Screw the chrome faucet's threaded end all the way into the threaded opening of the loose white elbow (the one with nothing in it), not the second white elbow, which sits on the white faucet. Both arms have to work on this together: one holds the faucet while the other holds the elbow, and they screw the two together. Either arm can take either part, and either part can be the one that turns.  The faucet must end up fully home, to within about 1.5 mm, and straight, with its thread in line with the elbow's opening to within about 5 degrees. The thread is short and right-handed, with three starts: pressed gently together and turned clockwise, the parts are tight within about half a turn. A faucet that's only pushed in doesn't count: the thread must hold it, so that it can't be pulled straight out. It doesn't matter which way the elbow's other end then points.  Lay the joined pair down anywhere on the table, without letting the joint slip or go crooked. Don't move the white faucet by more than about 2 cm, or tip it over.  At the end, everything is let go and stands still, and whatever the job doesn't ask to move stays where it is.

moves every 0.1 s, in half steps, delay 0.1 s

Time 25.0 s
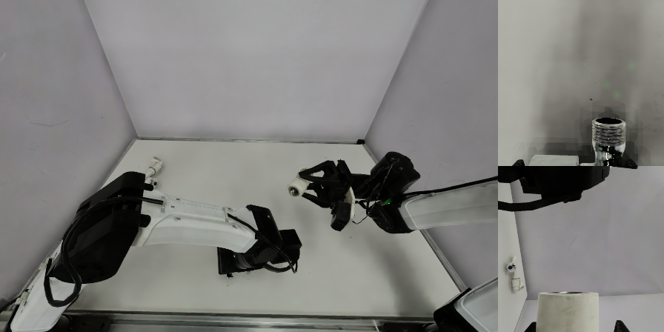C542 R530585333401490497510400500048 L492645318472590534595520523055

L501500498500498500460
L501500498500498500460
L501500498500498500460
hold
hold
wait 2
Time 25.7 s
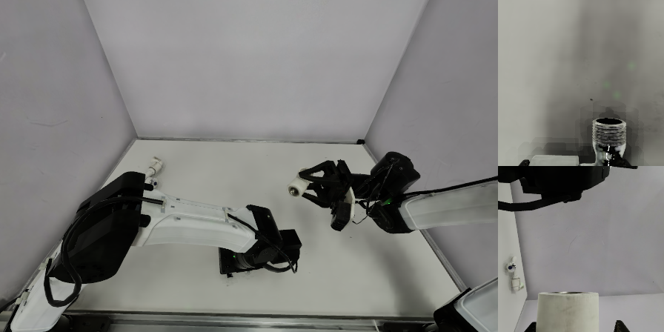C542 R530585333401490497510400500048 L492645318472590534595520524055

R496500501 L499490497493496491490
R490500499 L497480497486494480490
R485500499 L493468495474490461490
R481500500502500501490 L493456495464488445490
R476500502504500501490 L504446499462492429490
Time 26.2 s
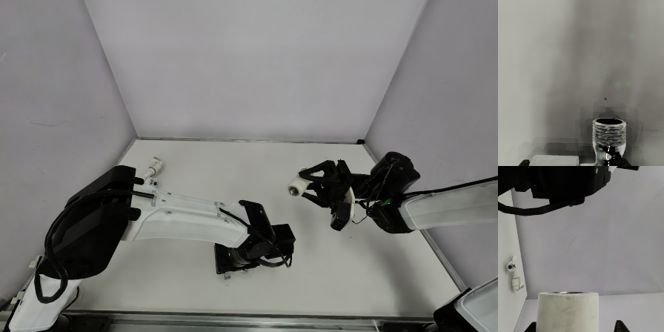C542 R530585333401490498510400500048 L489644317477594527595516527055

R470500500506498500490 L520442499463498419490
R466496501508498501490 L527446495467506414490
R465490502511500504490 L531448492470512411490
R463490504511500504490 L534444493478518407490
R461492503511502504490 L539434497484522403490
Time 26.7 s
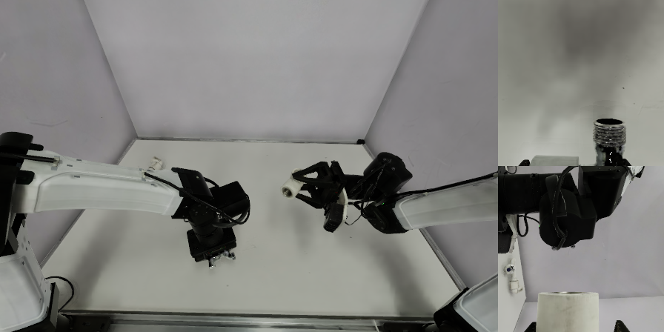C542 R525586333401490497510400499048 L482634317518598504591481536055

R457488502515502505490 L543424498493526400490
R453484500515502505490 L545414499500530398490
R446486502517502506490 L544404501509536397490
R444488503517502506490 L542396502516540395490
R437490503518502504490 L537388503524544396490
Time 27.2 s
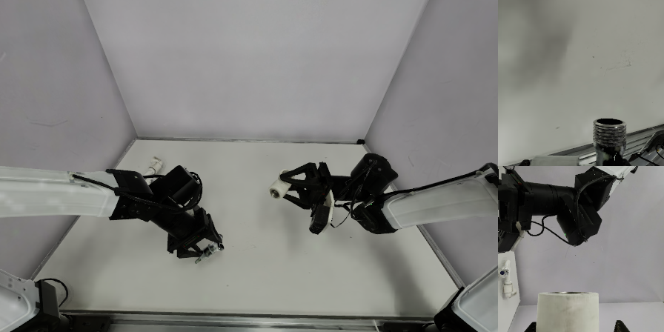C542 R517586332401489496511401494048 L480626317561579497575443534055

R434490502518502504490 L532380501533546397490
R426490499519502507490 L527370497542550400490
R422492500519502507490 L521362495550552401490
R411498500521504507490 L513356492557554406490
R404494500524504509490 L505354487562556410490
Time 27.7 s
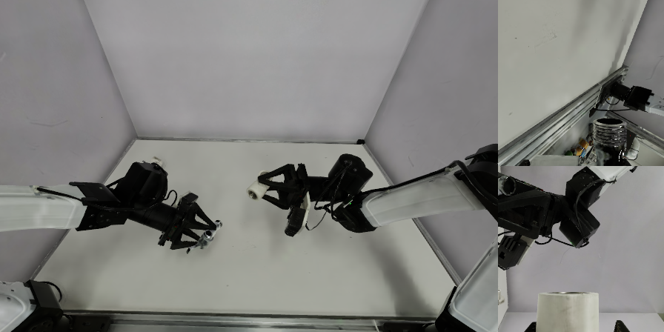C542 R506587332401488494513402487048 L479615318587548494549415519055

R409490499524504509490 L500364483562552420490
R418490498523504508490 L495378477561548430490
R447488500517506506490 L496408475550538450490
R470488500513506505490 L499432474541530464490
R485488501509504503490 L498450476531524473490
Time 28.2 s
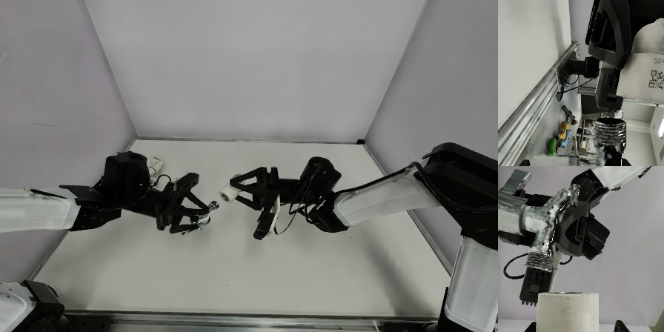C542 R492588331401486494515404478048 L479599319597519484518402493055

R489486500508502503490 L499460480527520478490
R491486497508500503490 L498466482524516481490
R491486497507500505490 L497470484523514483490
R491486497505500504490 L498474489520512486490
R493490495 L499478491515510488490
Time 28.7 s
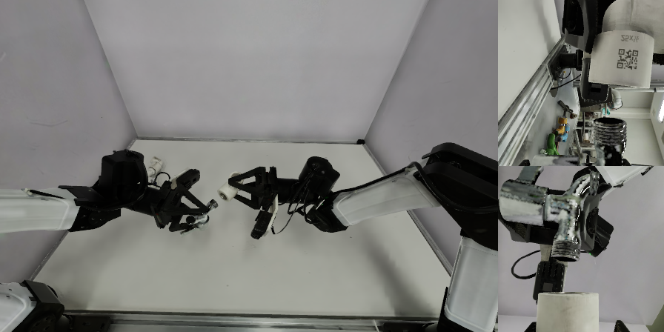C542 R491587332401486495515404475048 L479596317597515480512402486055

R495494496 L499484496512506491490
L500490500506502496490
hold
hold
hold
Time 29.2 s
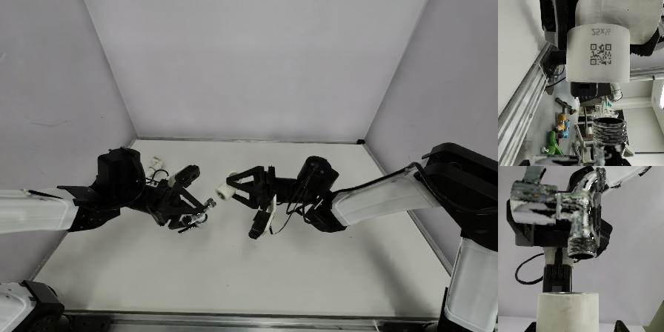C542 R490587331401485495516405474048 L478594317597512477507402480055

hold
hold
hold
hold
hold
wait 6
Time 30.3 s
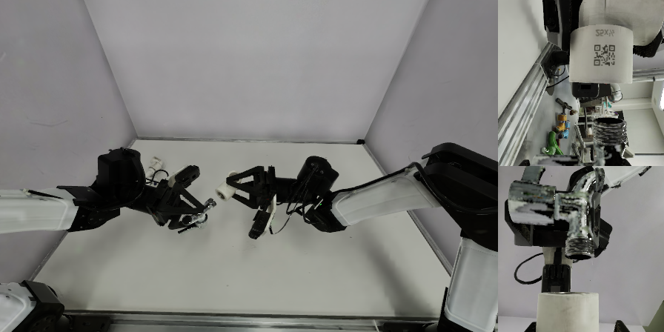C542 R490587331401485495516405474048 L478594317597512478508402481055

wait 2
R499498497 L503502503
R496500494 L506508508501498498490
R494500492 L507510511
R493500491 L510512514
R494502492 L508514513
